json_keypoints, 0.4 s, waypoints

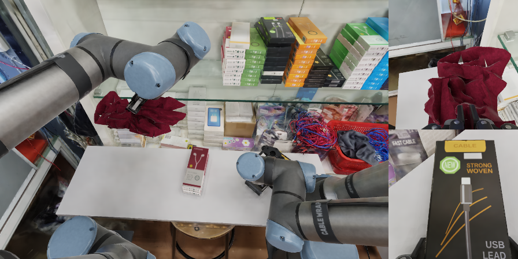R 294 -251 23, 36 -38 -85, -72 -69 0, 88. L 340 215 344, 14 65 -75, 98 -21 0, 11. Camera -119 -6 773, 66 4 -75, 4 -100 -2
{"right": {"points": [250.8, -205.3, 125.6, 333.2, -213.7, 23.5, 255.2, -287.8, 23.3]}, "left": {"points": [324.0, 136.6, 433.9, 355.5, 211.5, 344.2, 325.4, 217.8, 344.2]}}

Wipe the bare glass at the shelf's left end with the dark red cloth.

{"right": {"points": [250.6, -206.7, 125.8, 332.8, -214.2, 23.4, 255.9, -289.5, 23.7]}, "left": {"points": [337.1, 130.3, 483.6, 378.2, 199.8, 394.2, 359.6, 207.9, 394.2]}}
